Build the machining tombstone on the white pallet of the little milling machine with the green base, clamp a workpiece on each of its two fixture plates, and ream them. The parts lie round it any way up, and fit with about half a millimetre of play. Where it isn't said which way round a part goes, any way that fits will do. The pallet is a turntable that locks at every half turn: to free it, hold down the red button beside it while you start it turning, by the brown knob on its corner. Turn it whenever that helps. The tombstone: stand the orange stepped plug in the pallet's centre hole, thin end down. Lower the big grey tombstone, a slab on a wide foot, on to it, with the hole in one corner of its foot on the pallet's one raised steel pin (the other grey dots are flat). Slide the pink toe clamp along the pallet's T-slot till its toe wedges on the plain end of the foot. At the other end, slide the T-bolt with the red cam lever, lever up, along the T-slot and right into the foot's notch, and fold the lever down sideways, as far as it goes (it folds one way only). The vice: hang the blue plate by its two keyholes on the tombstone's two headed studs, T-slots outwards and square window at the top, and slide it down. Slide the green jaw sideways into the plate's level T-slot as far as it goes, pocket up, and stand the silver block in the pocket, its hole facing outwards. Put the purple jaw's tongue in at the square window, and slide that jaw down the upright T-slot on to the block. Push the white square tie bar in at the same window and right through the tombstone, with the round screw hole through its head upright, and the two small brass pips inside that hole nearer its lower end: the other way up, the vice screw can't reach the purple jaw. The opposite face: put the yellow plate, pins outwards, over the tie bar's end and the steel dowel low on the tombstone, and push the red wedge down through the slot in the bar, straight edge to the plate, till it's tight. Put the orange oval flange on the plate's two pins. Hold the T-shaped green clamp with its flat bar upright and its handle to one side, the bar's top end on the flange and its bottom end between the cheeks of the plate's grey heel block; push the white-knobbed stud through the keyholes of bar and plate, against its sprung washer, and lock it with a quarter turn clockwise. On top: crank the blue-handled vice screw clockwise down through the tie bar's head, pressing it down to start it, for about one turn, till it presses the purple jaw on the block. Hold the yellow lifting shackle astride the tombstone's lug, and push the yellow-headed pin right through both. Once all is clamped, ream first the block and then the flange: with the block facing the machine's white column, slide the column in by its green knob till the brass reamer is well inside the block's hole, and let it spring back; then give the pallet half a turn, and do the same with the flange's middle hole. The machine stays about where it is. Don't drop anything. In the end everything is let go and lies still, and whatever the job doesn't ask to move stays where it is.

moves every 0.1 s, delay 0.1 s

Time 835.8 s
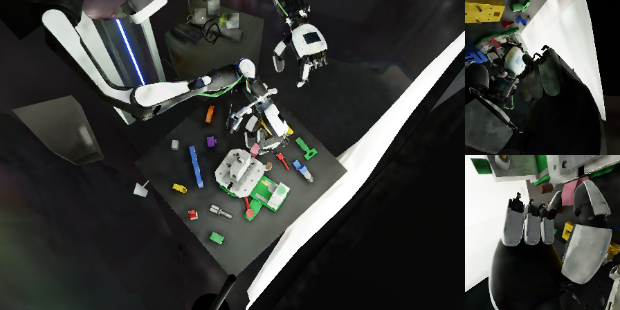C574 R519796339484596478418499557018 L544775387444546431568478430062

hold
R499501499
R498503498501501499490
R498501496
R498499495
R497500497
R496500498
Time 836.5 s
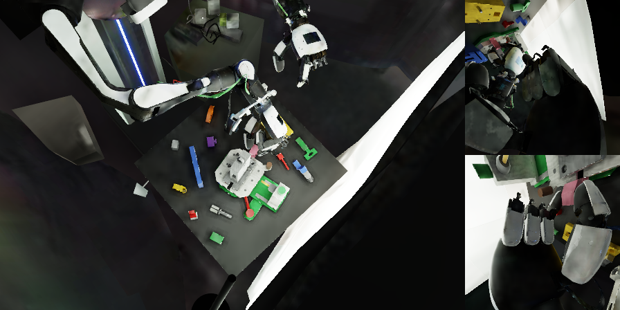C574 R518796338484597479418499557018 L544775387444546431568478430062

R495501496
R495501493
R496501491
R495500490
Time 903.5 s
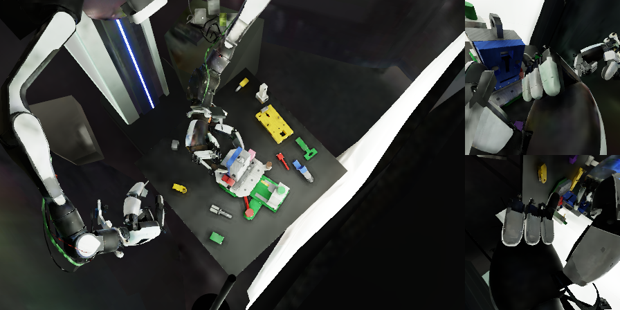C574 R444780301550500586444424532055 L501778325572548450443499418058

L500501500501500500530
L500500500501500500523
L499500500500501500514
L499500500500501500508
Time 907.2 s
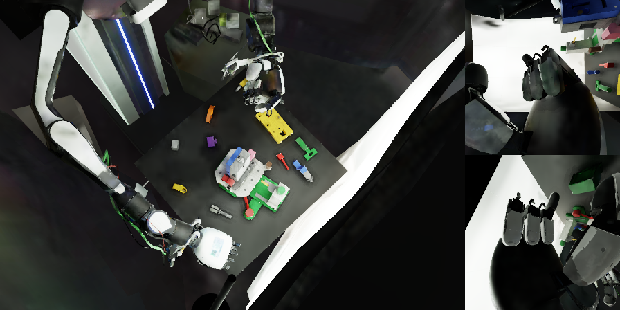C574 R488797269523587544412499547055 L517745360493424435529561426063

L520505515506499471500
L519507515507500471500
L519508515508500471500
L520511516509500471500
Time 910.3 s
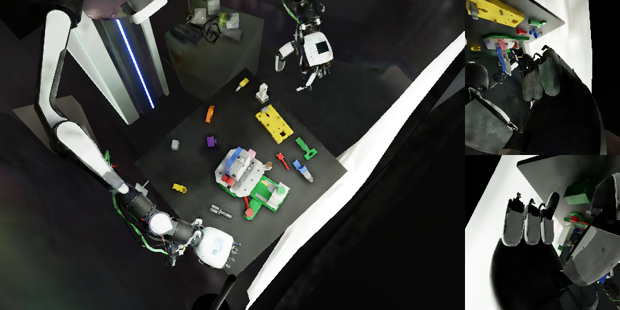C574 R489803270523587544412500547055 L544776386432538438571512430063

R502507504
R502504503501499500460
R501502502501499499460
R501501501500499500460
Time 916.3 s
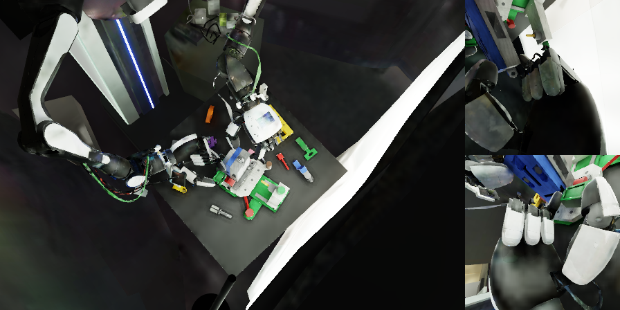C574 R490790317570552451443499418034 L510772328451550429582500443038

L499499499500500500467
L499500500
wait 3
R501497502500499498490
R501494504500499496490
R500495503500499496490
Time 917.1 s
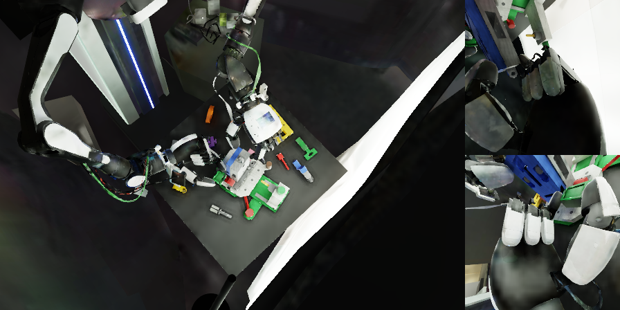C574 R490789317571550451443499418034 L510772328451550429582500443038

R500499502
R500501502
R500502502
R499502501
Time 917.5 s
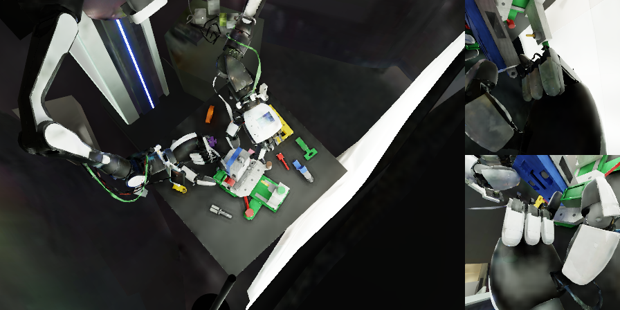C574 R491788318573548451444501417034 L510772328451550429582500443038

R499501501
R499501501
hold
R499502501
R499502501500500501490
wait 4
R501501501
R501502503
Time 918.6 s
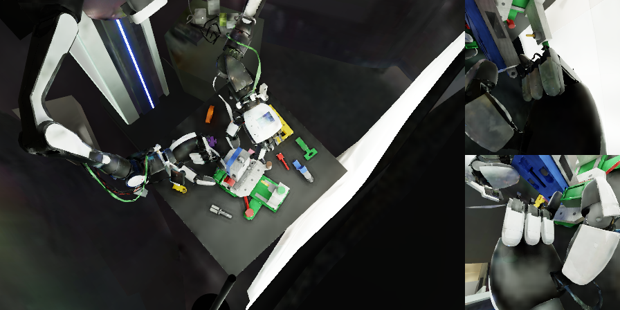C574 R490788318573548451444501417034 L510772328451550429582500443038

R502500504
R502498504
R503499504
R504500503
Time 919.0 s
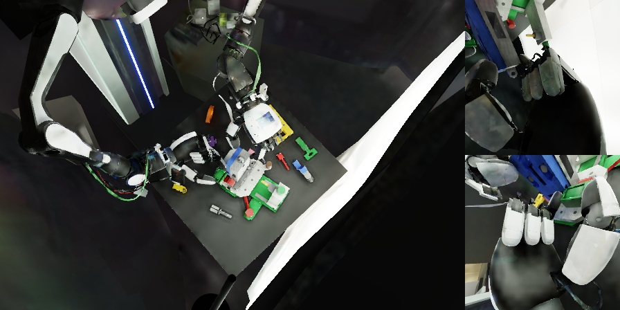C574 R491789319572549451444500417034 L510772328451550429582500443038

R505500504
R505499507
R505499508
R505499509
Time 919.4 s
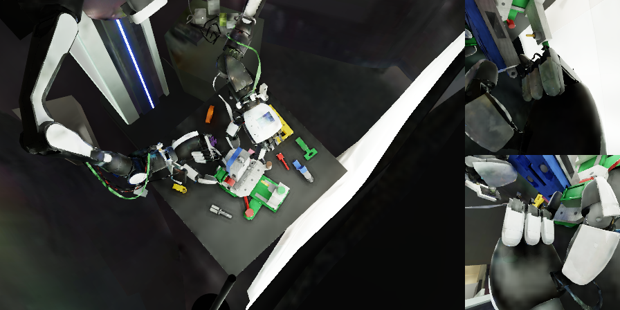C574 R492789319571549450443500418034 L510772328451550429582500443038

R506498511
R500500500500500500490
hold
hold
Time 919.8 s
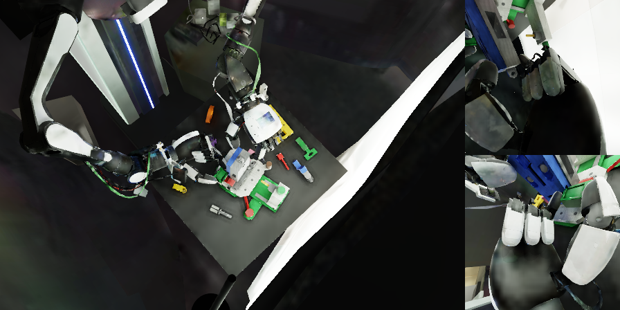C574 R492789319571549449442499419034 L510772328451550429582500443038

R501500502
R501495506501497498490
R502490509502494495490
R503491505501497496490
R503493501500500497490
R502501502500500500490
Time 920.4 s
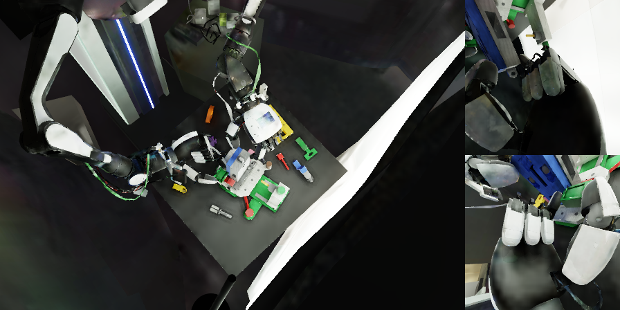C574 R491789319572549451444500417034 L510772328451550429582500443038

R501506504501500503490
R500506506501498504490
R499505509501497503490
R500500509501497499490
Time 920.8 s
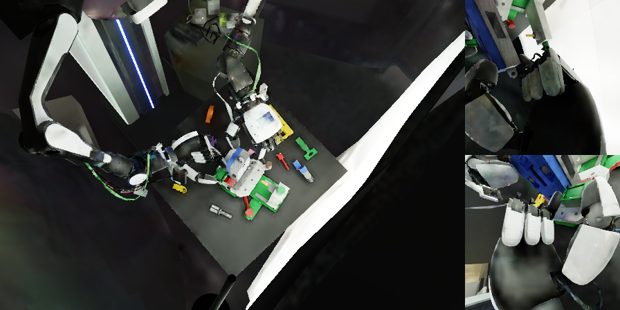C574 R491789319572550452444500417034 L510772328451550429582500443038

R502494509501497496490
R503493506500498495490
R504492501500500495490
R502496503500500498490
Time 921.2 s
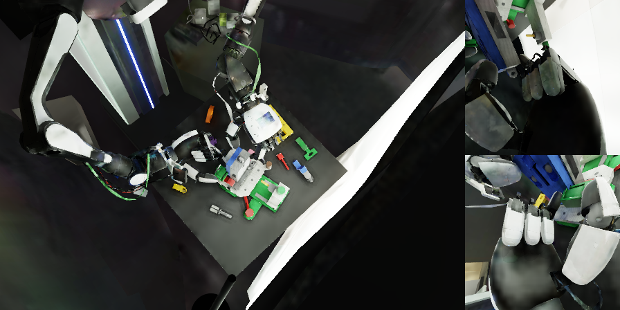C574 R492788320574548452445501416034 L510772328451550429582500443038

R501499505501499500490
R501501506501498501490
R501501506
R500501503
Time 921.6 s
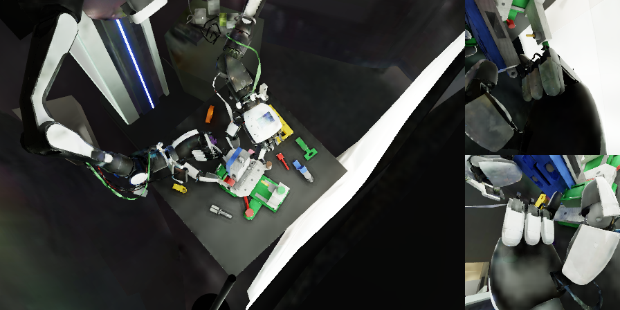C574 R492788320574549453445502416034 L510772328451550429582500443038

R499501500499501501490
hold
hold
hold
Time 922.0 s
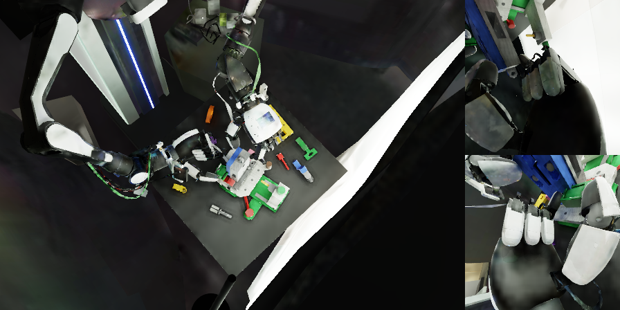C574 R492788321573549452445501417034 L510772328451550429582500443038

hold
hold
R502500504
R503500506
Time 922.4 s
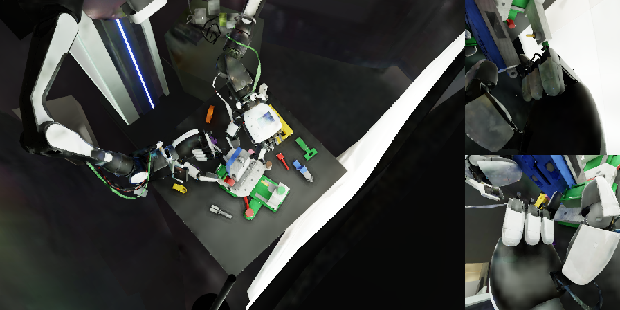C574 R492788321573549452445501417034 L510772328451550429582500443038

R504501508
R504501507
R504501508
R505501509
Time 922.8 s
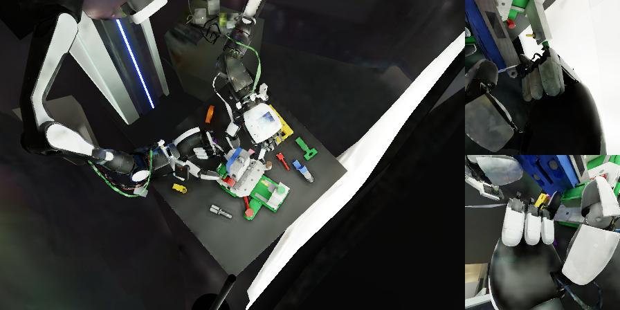C574 R493788322573549452445500417034 L510772328451550429582500443038

R505501509
R505501509
R505501509
R505501509
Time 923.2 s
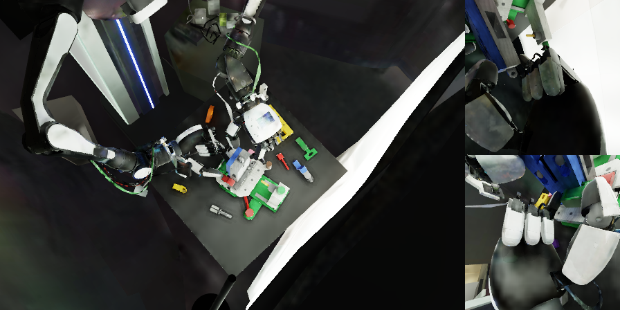C574 R495788324573549452444500417034 L510772328451550429582500443038

R505501509
R505501510
R505501510
R506501511
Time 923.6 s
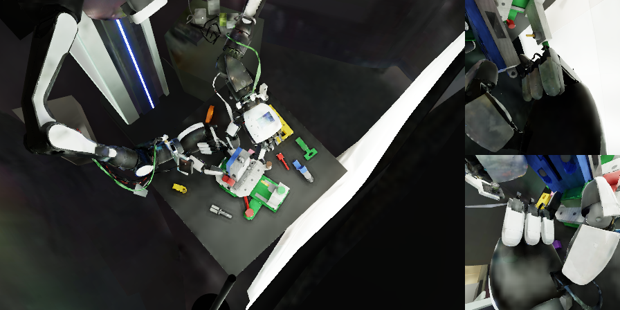C574 R496788325572549451444500417034 L510772328451550429582500443038

R500500500500500500490
R500500500
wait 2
R502499511502495499490
R503497521503491498490
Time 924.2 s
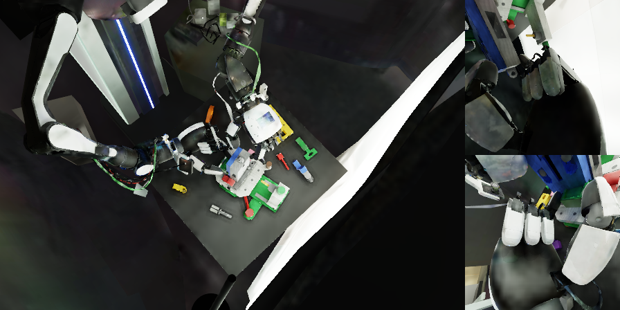C574 R496788326572549452444501417034 L510772328451550429582500443038

R504493514502495496490
R505490510500497494490
R505495508500499496490
R504500506501500499490
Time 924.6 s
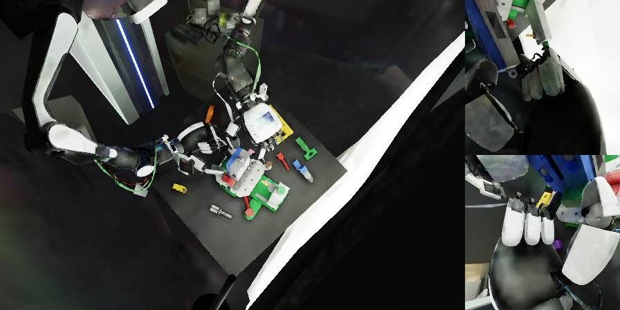C574 R496788326574549453446501416034 L510772328451550429582500443038

R502504508502499502490
R500509510502497505490
R499505511501496503490
R498501513501495500490
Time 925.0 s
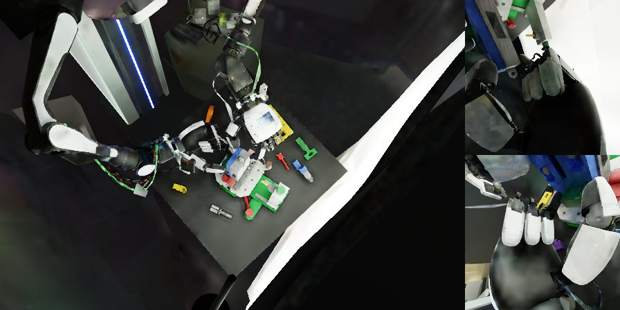C574 R497788327573551454446502416034 L510772328451550429582500443038

R501495512500496496490
R502490510500497494490
R502495511500497496490
R502499512501496498490
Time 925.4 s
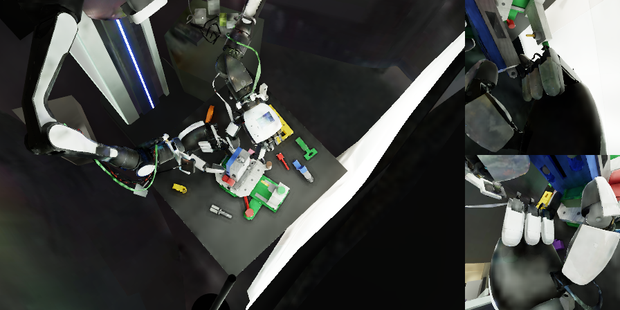C574 R497788327574550454446502416034 L510772328451550429582500443038

R502500512501496499490
R501500509501498499490
R500500506500499500490
R500500504500501500490
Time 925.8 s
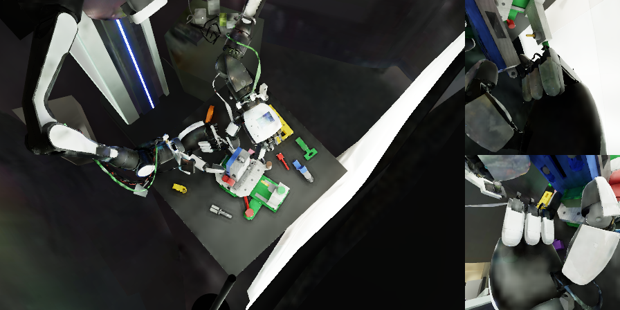C574 R497788327574549454447502416034 L510772328451550429582500443038

R500501501500502500490
hold
hold
hold
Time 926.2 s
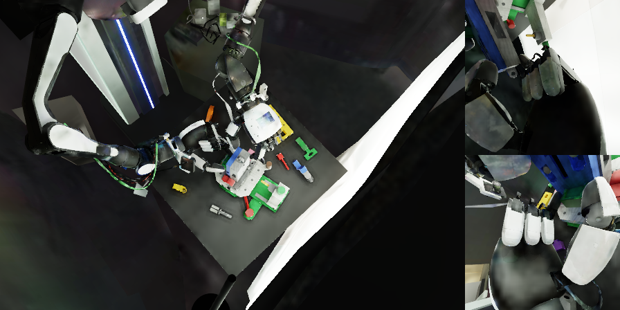C574 R497788327573549453445502416034 L510772328451550429582500443038

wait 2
R501500503
R503500505
R504500506
R504501508
R503501507
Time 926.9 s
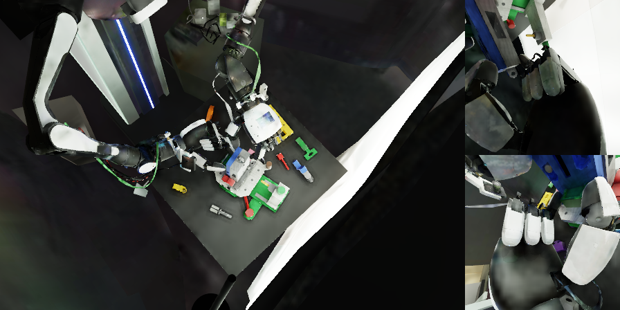C574 R498788329573549453445502417034 L510772328451550429582500443038

R502501505
R501501504
R501500504
R501500504
R501500504
R501500504
R501500504
R501500503
R501500503
R501500503
R501500503
R501500503500499500530
R501500502500499500530
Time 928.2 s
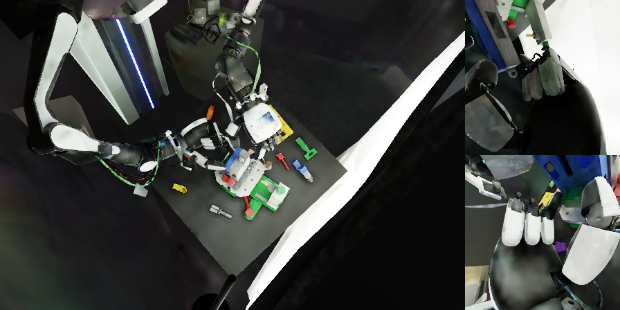C574 R498788329573549452444502417034 L510772328451550429582500443038

R501499502500499500523
R500500498500501501514
R499501496500501501509
R498501495500501501506
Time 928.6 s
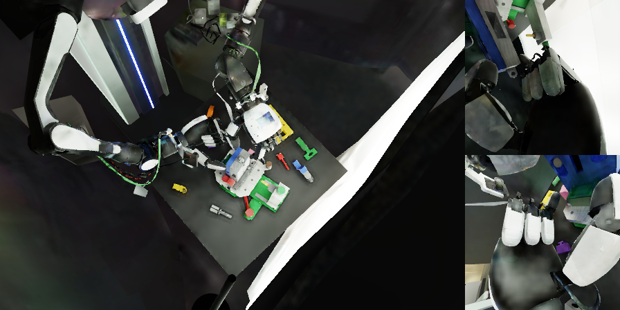C574 R499788331574549454446502416052 L510772328451550429582500443038

R498501494499501501505
R499500495499501500505
R499500495
R499500495
R499500496
R500500498
hold
L500500500500500500529
L500500500500500500529
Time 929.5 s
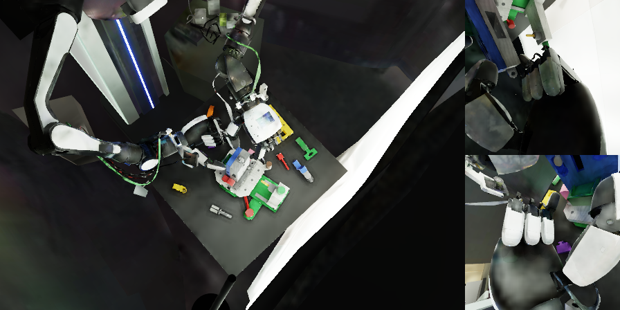C574 R499788332574549454447502415054 L510772328451550429582500443038

L500500500500500500522
L500500500500500500514
L500500500500500500509
L500500500500500500506
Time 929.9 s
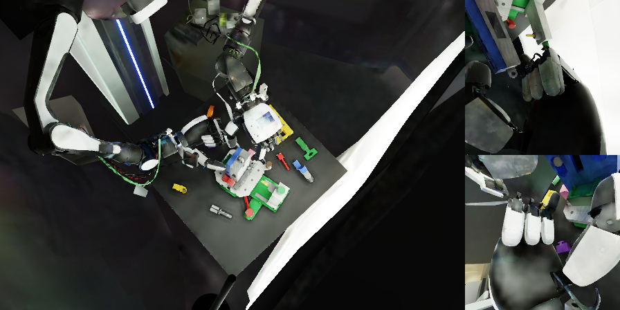C574 R499788331574549454447502416054 L510772328451550429582500443055

L500500500500500500505
L500500500500500500505
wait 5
R490494505 L505494508
R481487511 L511488517
R466485518501496502492 L521481530495497500500
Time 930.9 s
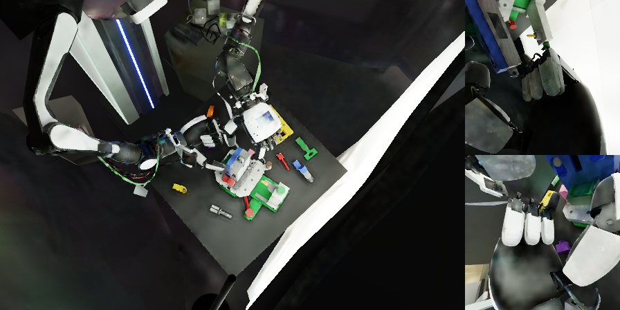C574 R496787333574549453446501416054 L509771330449550430581501442056

R455485521502493503492 L529477539491493499500
R443493516501488505500 L533482548487491497500
R437502511500484507500 L533488552484490495500
R435508506499482510500 L532499553487493492500
